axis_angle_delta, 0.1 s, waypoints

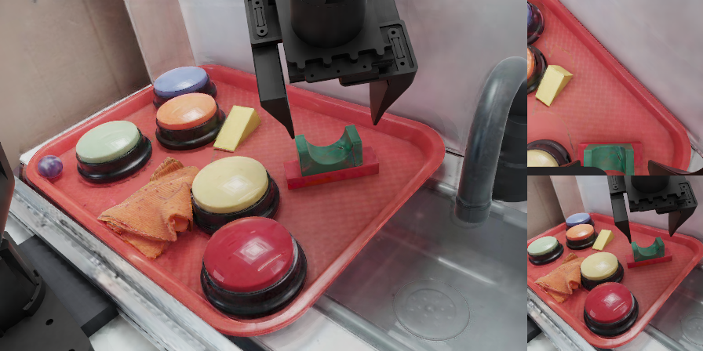R 303 -108 70, 31 39 -87, 77 -63 -1, 74. Camera 28 -362 313, 46 64 -62, 72 -68 -16

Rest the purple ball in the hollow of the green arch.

position: -2.1 2.4 1.7; rotation: -0.15 0.49 -0.86 6.9
